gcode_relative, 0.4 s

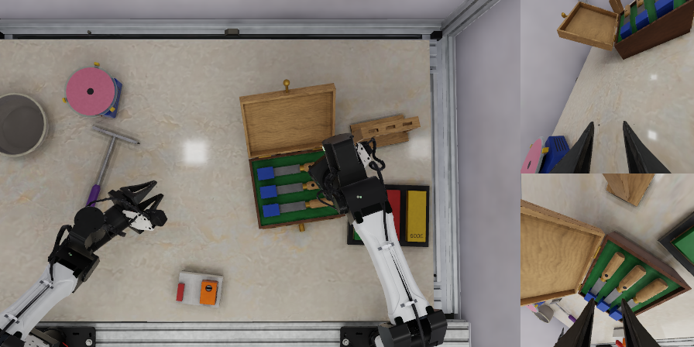R 409 -238 142, 22 20 -95, -76 -58 -30, 35. L 367 140 99, 58 -69 -43, -76 -28 -59, 37. Camera 355 -94 1230, 5 -1 -100, 0 -100 1

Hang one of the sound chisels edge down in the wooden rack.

T1 G91 G1 X-15.5 Y-8.5 Z-7.9 A1.7 B6.1 C-6.2 S36.0
T2 G91 G1 X-19.5 Y-34.3 Z3.1 A-2.8 B9.4 C-2.7 S43.4
